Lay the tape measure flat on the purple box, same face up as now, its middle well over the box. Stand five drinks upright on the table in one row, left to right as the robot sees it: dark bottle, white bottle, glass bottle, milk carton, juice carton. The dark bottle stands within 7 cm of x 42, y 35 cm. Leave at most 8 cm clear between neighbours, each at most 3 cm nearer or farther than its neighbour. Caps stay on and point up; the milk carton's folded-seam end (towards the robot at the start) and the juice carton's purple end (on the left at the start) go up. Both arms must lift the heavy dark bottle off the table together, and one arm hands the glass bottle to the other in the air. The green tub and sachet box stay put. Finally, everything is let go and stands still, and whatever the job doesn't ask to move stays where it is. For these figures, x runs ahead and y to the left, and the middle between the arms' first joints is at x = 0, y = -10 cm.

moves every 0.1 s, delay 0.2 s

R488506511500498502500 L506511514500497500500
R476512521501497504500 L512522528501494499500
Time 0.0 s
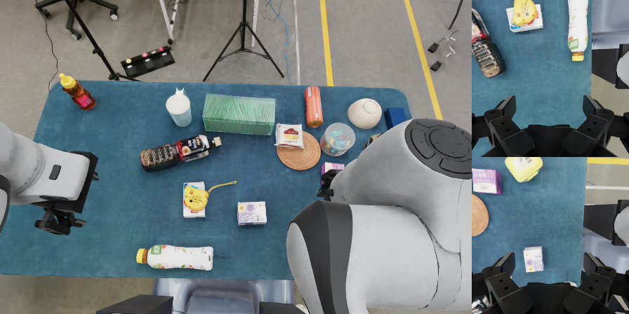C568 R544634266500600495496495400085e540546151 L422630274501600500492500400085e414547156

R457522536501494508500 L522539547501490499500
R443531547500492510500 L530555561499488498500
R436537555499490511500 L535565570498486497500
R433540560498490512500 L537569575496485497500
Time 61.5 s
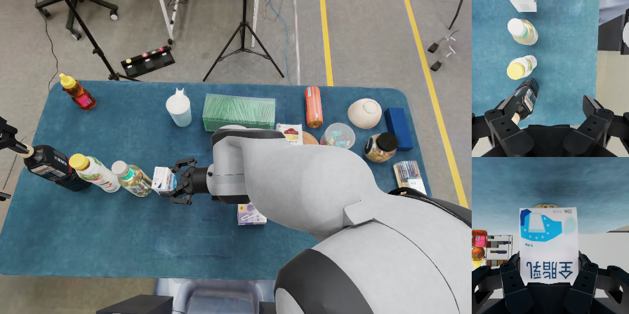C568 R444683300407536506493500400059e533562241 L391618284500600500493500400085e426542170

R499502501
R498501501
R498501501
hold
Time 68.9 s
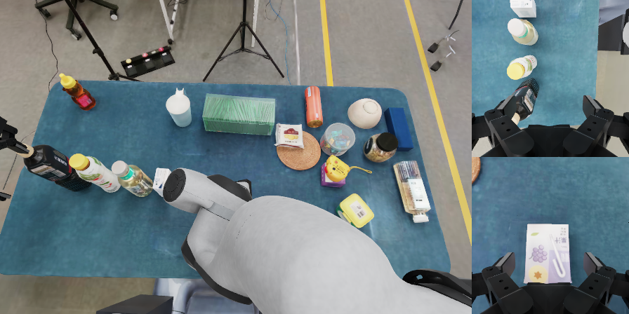C568 R509694279550587499503497400085e527548220 L391618285500600500493500400085e426542170

R503498502503500499500
R503498502503500499500
R503498502503500499500
R503498502503500499500
R502498501
R501498500
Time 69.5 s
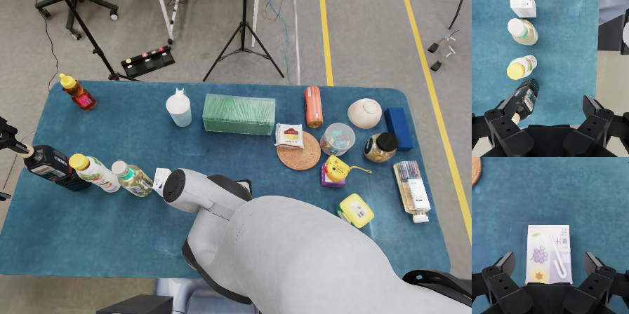C568 R510694279550586499502498400085e527548220 L391618285500600500493500400085e426542170

R501498499
R501498499
R502498499
R502498499
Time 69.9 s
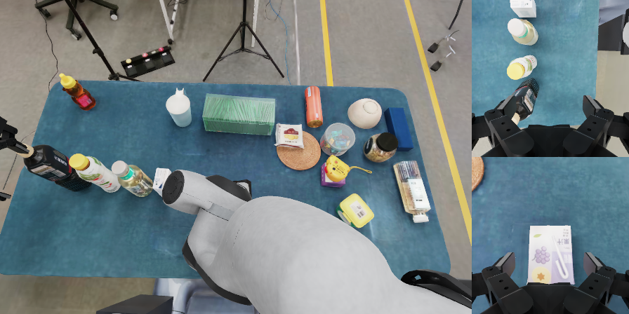C568 R510694280551586501502499400085e527548220 L391618285500600500493500400085e426542170

R502498499
R501498499
R501498499
R501498499
R501507500
R501515501500499501500
R500525500
R499533499
R498535499
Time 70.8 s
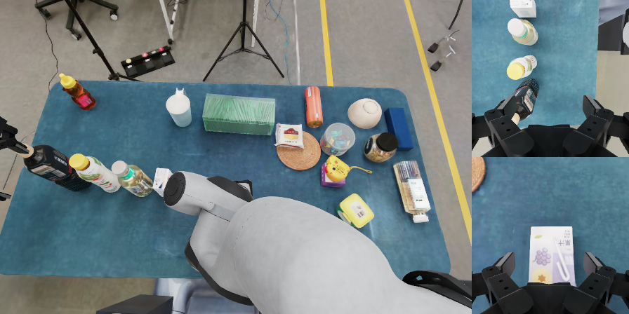C568 R511695280551586502503501400085e527548221 L391618284500600500493500400085e426542170

R497535499
R496528501
R495522504
R495515506
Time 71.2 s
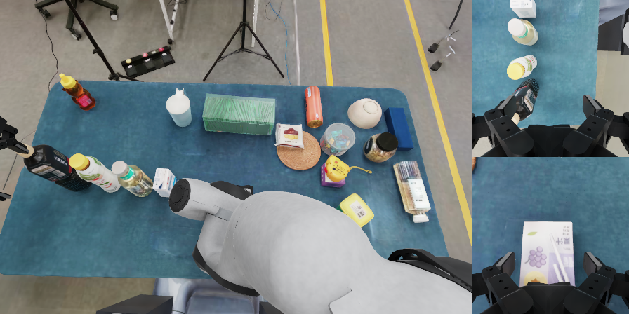C568 R511702278550586502504501400085e526551225 L391618284500600500493500400085e426542170

R495510507
R495508507500500500460
R495508506500500500460
R496508505499500500460
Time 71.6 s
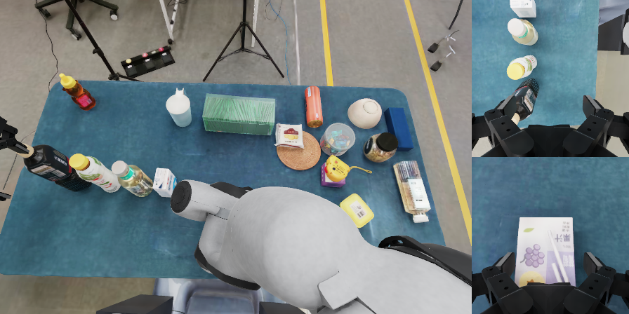C568 R511704278550586502504500400084e525552227 L391618284500600500493500400085e426542170

R496508505499501500460
R497490504499501500460
R497471504499501501460
R488446515499501509460
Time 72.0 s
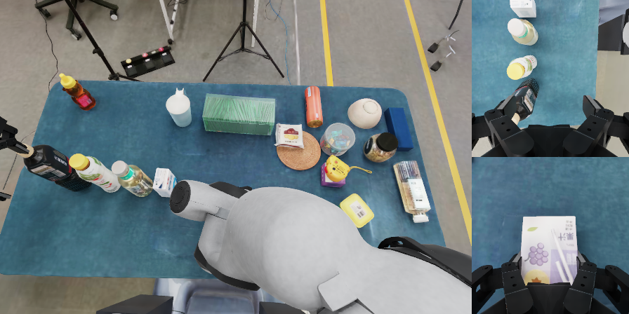C568 R511704279550586503504501400056e525552226 L391618284500600500493500400085e426542170

R481424524498502517460
R473417534499501526490
R469420540500501533490
R467435537500501536490
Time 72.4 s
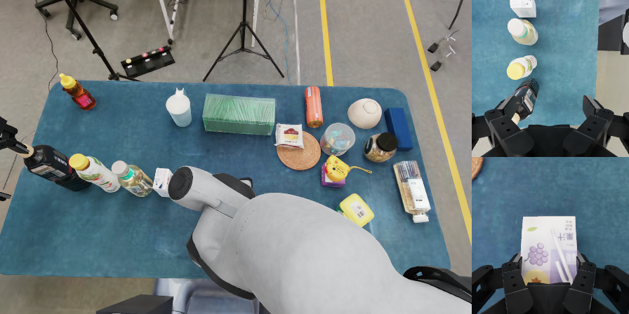C568 R507693283541591501502500400056e528548219 L391618284500600500493500400085e426542170

R466451532500501536490
R465467526499501535490
R463477523499501534490
R463484520499500532490
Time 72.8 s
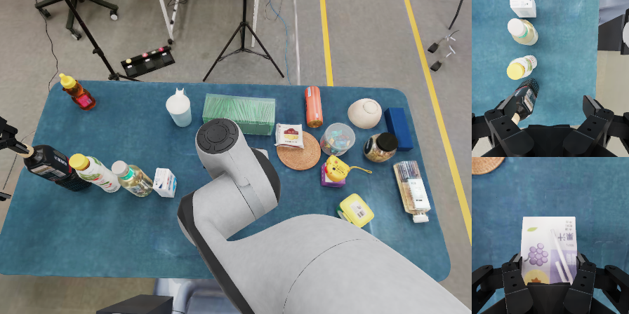C568 R497672295505600503500503400055e533542205 L391618284500600500493500400085e426542170

R463488518500500532490
R463493516500500531490
R463497515500501531490
R462504513500501532490
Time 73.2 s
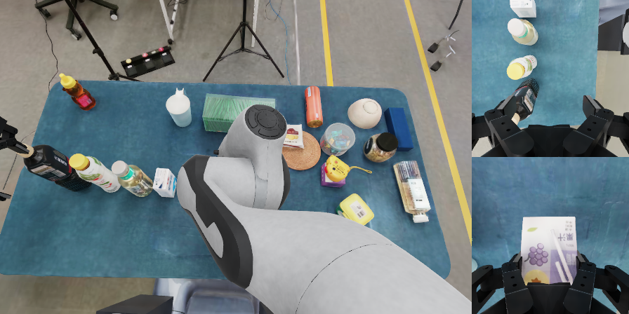C568 R488666299472596503497503400055e534541204 L391618284500600500493500400085e426542170

R460510512499501533490
R457518508499500536490
R453522506499500538490
R454531504500500537490
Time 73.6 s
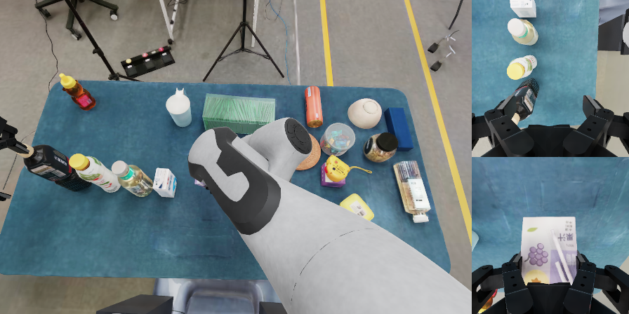C568 R479667299444583506494503400055e534542208 L391618284500600500493500400085e426542170

R455537504500501535490
R465541508501501526490
R473541513501501518490e507537562
R480526517501502512490e507528545
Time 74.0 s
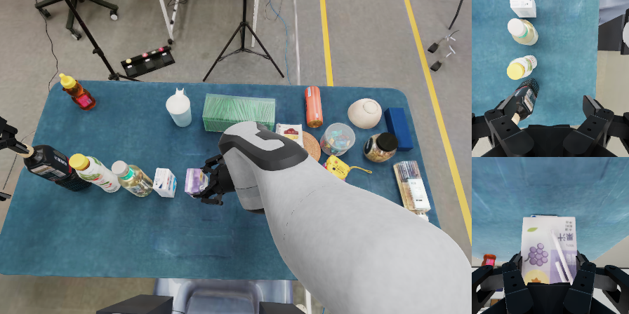C568 R469677295421561505494500400055e534548221 L391618284500600500493500400085e426542170

R482508519502502510490
R484495520503503508490
R485488518503503508490
R485487515503503507490
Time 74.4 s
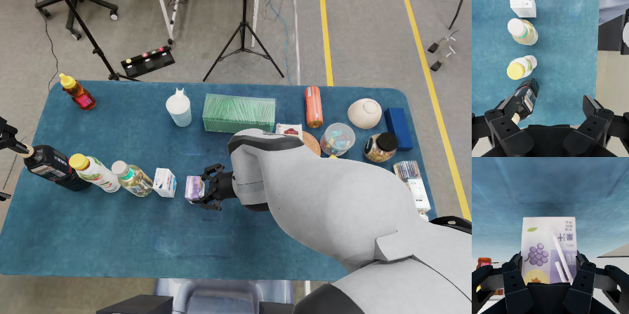C568 R467689295417556503495498400055e535555233 L391618284500600500493500400085e426542170

R486488513503502507490
R487489512503502507490
R488489512503502507490
R488489513503502507490
